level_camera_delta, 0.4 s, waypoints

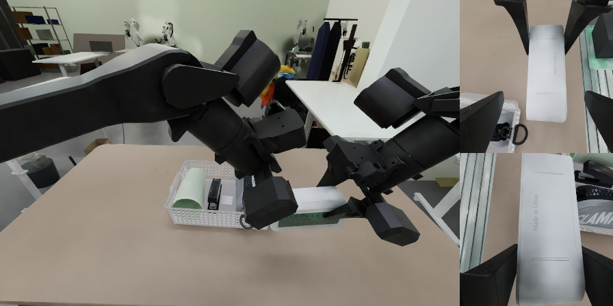R 179 268 239, -51 85 12, -3 -16 99, 44. L 91 225 239, 67 74 12, 6 10 -99, 75. Camera 468, 1 56 83, 100 -1 0

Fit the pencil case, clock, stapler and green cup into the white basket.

R500500500500500500478 L521542504500503499499
